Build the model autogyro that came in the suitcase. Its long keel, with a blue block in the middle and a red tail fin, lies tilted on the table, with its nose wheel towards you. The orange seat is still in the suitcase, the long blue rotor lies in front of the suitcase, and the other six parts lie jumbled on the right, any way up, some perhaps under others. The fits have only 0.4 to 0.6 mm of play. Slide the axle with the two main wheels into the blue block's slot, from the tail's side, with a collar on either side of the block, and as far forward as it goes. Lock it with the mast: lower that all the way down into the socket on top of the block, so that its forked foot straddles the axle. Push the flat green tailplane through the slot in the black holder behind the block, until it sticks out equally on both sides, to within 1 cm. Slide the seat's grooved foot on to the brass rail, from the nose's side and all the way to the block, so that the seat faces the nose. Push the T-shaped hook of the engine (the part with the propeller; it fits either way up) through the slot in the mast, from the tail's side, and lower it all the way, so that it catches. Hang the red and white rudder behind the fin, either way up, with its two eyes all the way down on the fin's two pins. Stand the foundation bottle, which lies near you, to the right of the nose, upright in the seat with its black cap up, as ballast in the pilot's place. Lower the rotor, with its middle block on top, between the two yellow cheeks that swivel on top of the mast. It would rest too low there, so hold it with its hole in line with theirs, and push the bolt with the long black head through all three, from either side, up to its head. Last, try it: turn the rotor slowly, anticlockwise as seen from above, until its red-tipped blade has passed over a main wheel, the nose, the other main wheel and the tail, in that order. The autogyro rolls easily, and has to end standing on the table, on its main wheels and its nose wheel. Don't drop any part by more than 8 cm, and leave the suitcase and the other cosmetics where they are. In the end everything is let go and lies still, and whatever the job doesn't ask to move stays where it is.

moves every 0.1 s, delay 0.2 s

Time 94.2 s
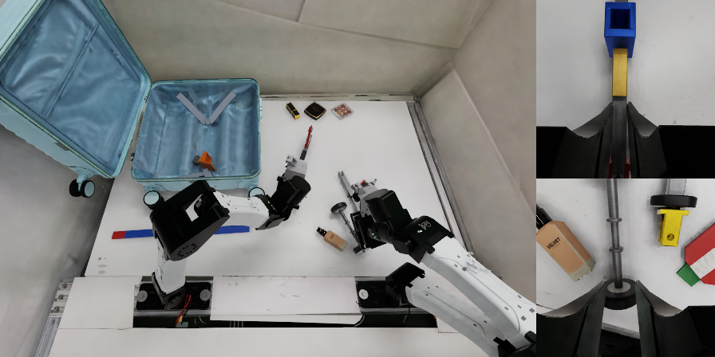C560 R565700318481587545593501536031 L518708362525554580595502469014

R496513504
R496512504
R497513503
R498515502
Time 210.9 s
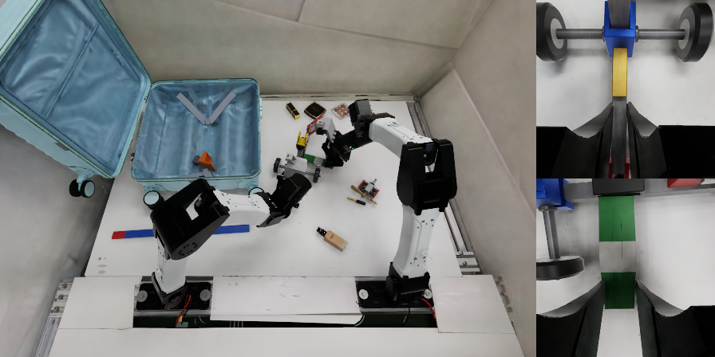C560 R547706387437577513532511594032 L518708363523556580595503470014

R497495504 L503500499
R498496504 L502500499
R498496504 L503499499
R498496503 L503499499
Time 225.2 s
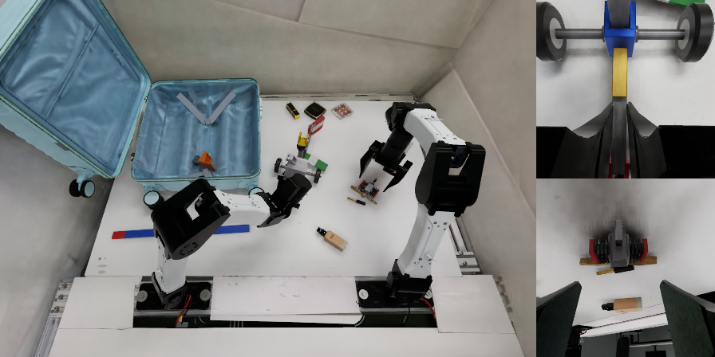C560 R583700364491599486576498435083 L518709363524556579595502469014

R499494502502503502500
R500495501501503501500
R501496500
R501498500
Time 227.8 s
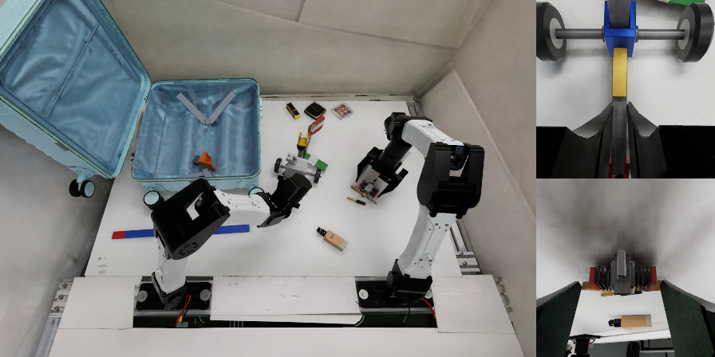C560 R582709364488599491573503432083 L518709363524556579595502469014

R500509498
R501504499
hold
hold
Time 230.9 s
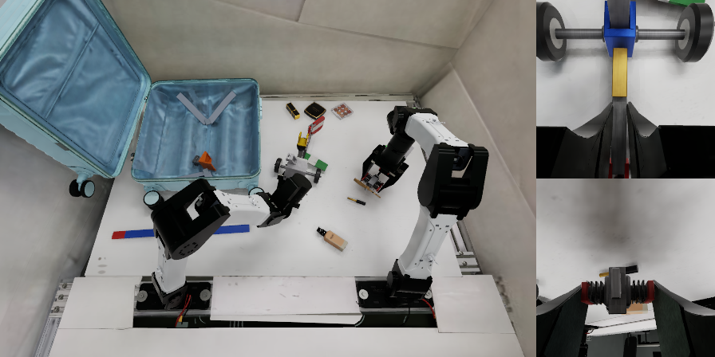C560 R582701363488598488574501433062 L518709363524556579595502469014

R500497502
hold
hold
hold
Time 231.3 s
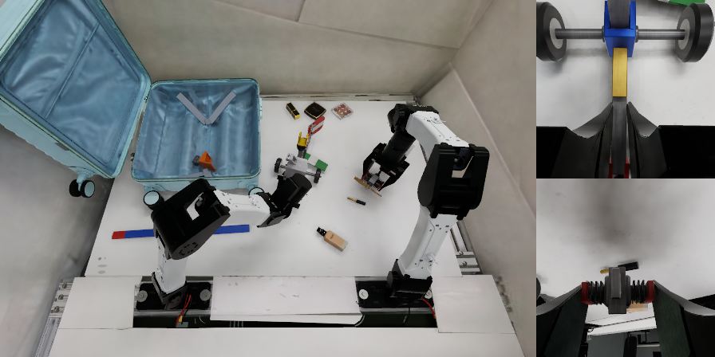C560 R582700363488599488574501433062 L518709363524556579595502469014

hold
R503501499501493500490
R505503498502485499490
R507504496502478499490
R509506496503474498490
R510507496503471498490
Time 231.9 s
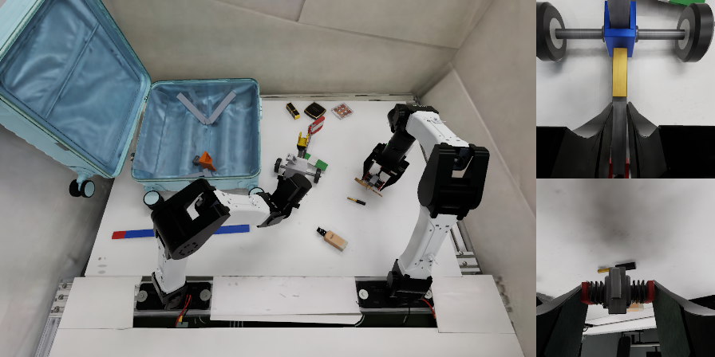C560 R583700363488599488580502440062 L518709363524556579595502469014

R510508497503470498490
R509509497502469498490
R509509497502469498490
R509510497501469498490
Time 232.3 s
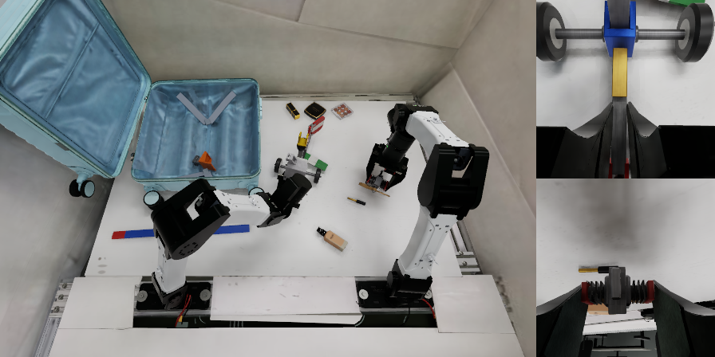C560 R586700362492599489592503461062 L518709363524556579595502469014

R509511497501469498490
R510511498500469497490
R510512498500468497490
R510511499500468497490
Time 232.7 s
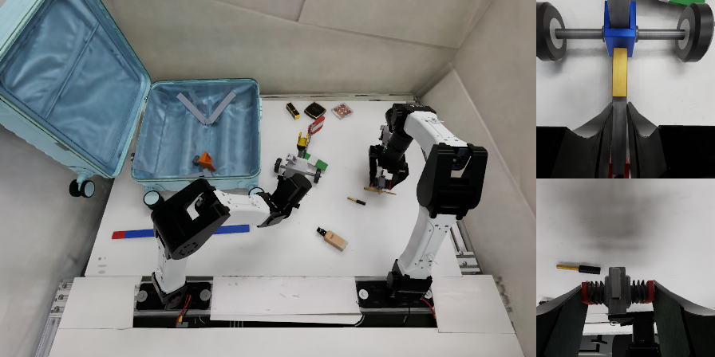C560 R589701362496599489599503488062 L518709363524556579595502469014

R510512499499469497490
R510511500499469497490
R510511501499469497490
R510511502498469498490
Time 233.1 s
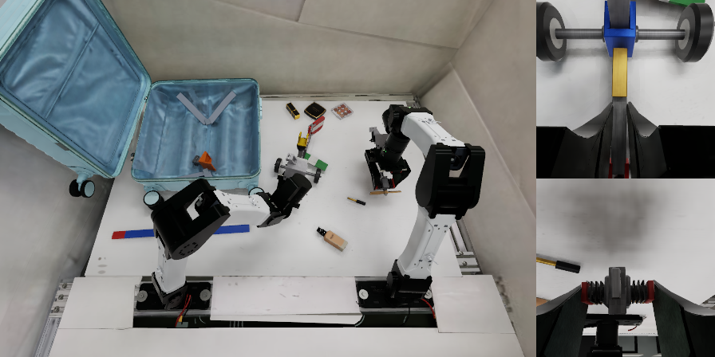C560 R592702362501599489599501515062 L518709363524556579595502469014

R510511502498469497490
R510511503498469497490
R509512504497469497490
R507515504497472498490
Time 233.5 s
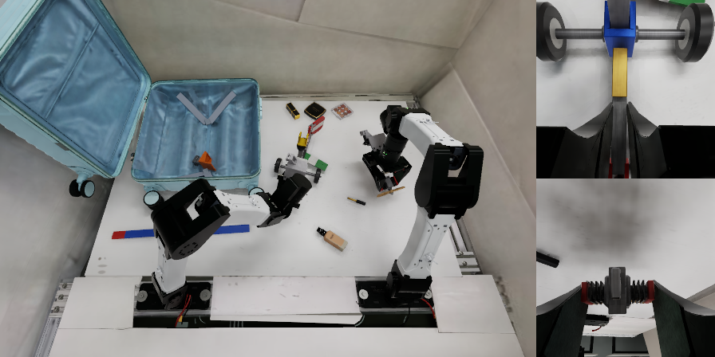C560 R595703362505599489591500541062 L518709363524556579595502469014

R506518504497475498490
R505523502497481498490
R503525501497486498490
R501525500497491498490
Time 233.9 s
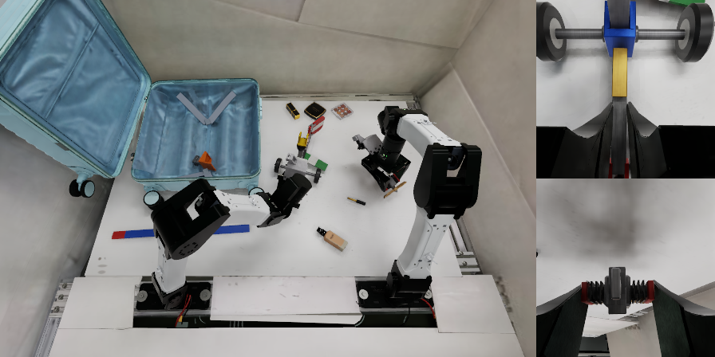C560 R597704364508599490579500561062 L518709363524556579595502469014

R500522500498494498490
R499523499497496498490
R499525498497497498490
R499526497496497499490
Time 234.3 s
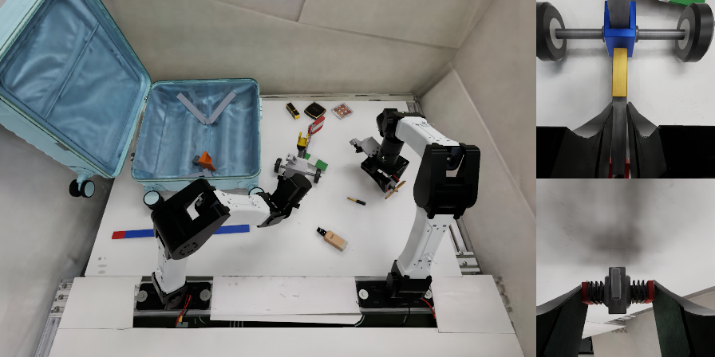C560 R597706364509599492575499566062 L518709363524556579595502469014

R499527496496498499490
R499524496496498499490
R498522496496498499490
R498520496496498499490
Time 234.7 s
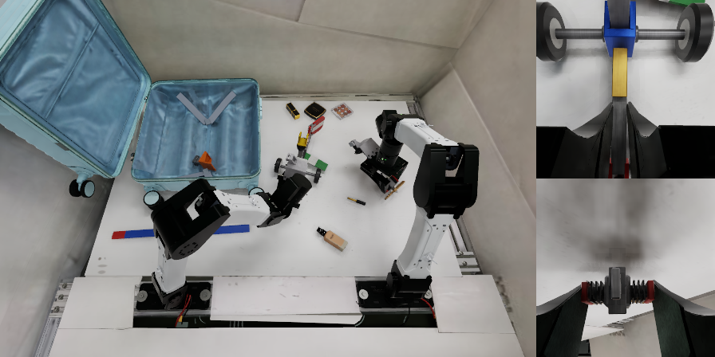C560 R597708365509599492575498566062 L518709363524556579595502469014

R498520495495498499490
R498520494495498499490
R499517494495499499490
R499510497497499499490
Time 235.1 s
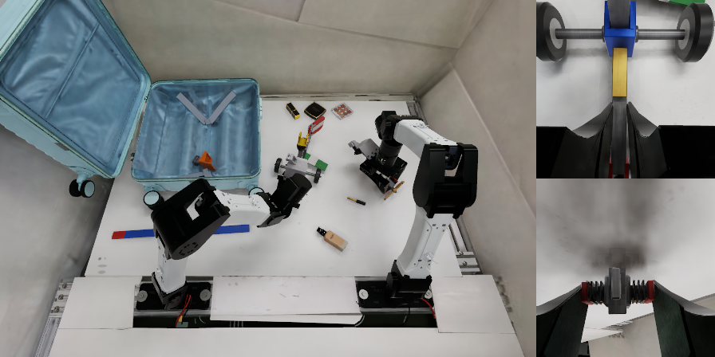C560 R597710364510599491574499567062 L518709363524556579595502469014

R500502501
R500501501
hold
hold
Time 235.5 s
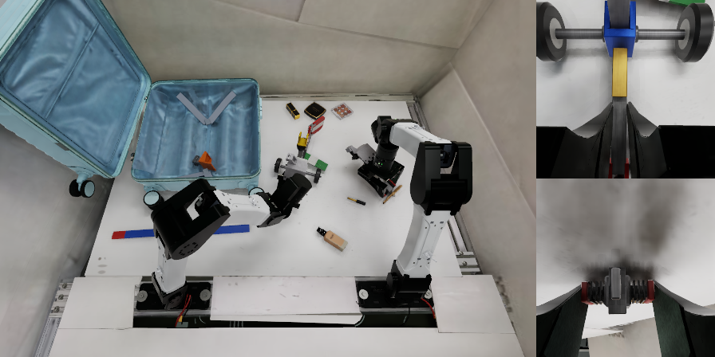C560 R597712363511599489574500568062 L518709363524556580595502469014

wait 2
R500501501500500500514
R500500501500499500513
R500500501500499500513
hold
R500497500
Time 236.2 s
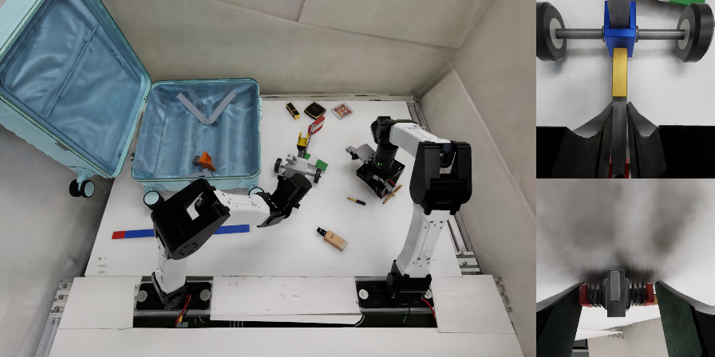C560 R597713364511599489573500568073 L518709363524556580595502469014

R500497500
R500498500
R500498500
R500498500
R500498500
R500498500
R500498500
R500498500
R500498500
R500498500
R500498500
R500498500
R499488500501502499500
R498479500502503498500
R497474499505507495500
R496470500508510493500
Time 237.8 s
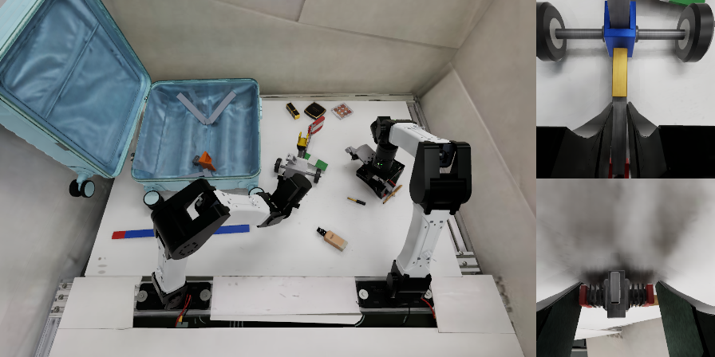C560 R597713363511599487573500568074 L518709363524556580595502469014

R496474499511514490500
R497482497513518488500
R498491493514521488500
R499496493515522488500
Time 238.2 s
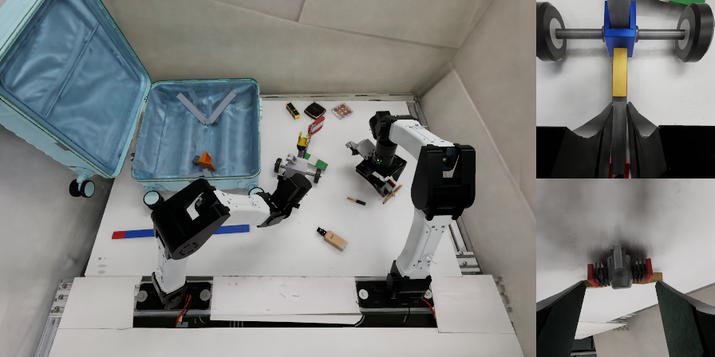C560 R595706364516598494577491564074 L518709363524556580595502469014

R499497497518523488500
R499496501521523488500
R498496503523523489500
R498496503524523490500
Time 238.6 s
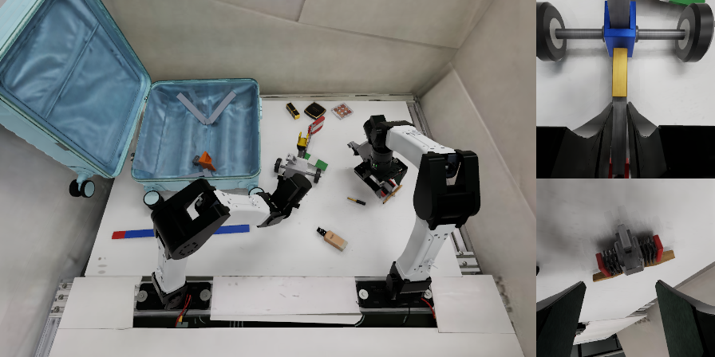C560 R594704359528596501585475547074 L518709363524556580595502469014

R499496504524523491500
R499496505525523492500
R499496505526523493500
R499496505527522493500
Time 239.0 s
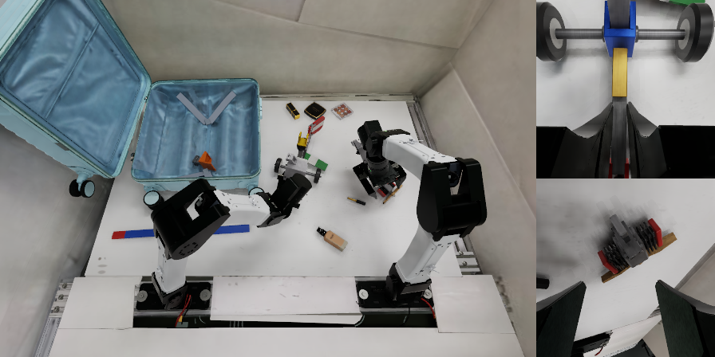C560 R593704358536593511588462529074 L518709363524556580595502469014

R500496505527522494500
R500495506528522495500
R500495507529522496500
R500495507529521497500
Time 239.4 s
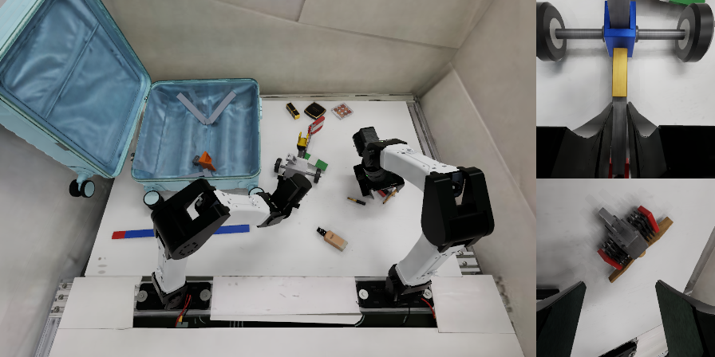C560 R591703356544587521589454505074 L518709363524556580595502469014

R500494507529521498500
R501494508530521499500
R501493508530520499500
R501493507531520500500
